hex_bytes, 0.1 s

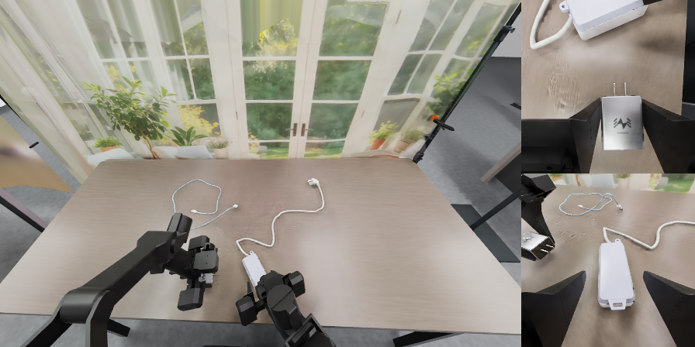R 9 641 214, -39 51 77, 90 4 43, 72. L -148 656 226, 40 92 4, 7 1 -100, 38. Camera 693, 1 70 72, 100 -1 0

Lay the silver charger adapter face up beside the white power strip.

7F67FF80C7F57F17DA2947EC7FE80D7EA80482BB37
